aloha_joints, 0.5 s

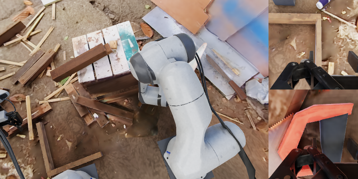R joints 10 61 -7 -138 39 199 -45, 347 -385 17, -2 -31 -95, -22 93 -29, 59. L joints 21 18 5 -130 11 117 14, 328 476 288, -54 -3 -84, -6 100 0, 65. Camera 68 -37 1187, 30 -10 -95, -31 -95 0
[0.366, 0.311, 0.093, -2.268, 0.187, 2.035, 0.250, 0.75, 0.170, 1.061, -0.120, -2.401, 0.685, 3.480, -0.780, 0.67]

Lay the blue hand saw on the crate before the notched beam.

[0.366, 0.311, 0.093, -2.268, 0.187, 2.036, 0.250, 0.75, 0.168, 1.064, -0.119, -2.399, 0.684, 3.480, -0.778, 0.22]
